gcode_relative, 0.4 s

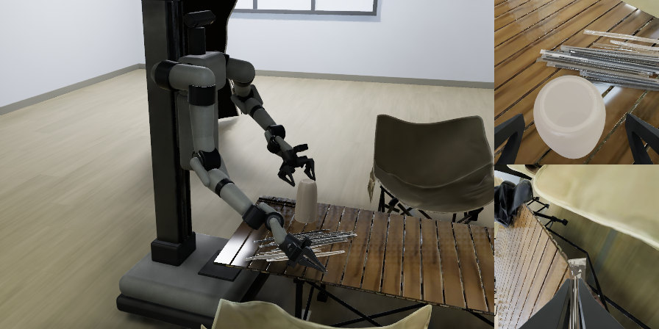R 587 -355 70, 88 -5 -48, -45 -43 -78, 6. L 405 98 146, 63 -53 -56, -65 -76 -1, 89. Base. Camera 869 -1673 875, -34 88 -34, 93 36 0

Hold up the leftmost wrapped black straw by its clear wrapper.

T1 G91 G1 X0.0 Y0.0 Z0.0 A0.0 B0.0 C0.0 S0.0
T2 G91 G1 X-35.3 Y28.9 Z27.3 A0.5 B0.2 C-0.4 S89.7
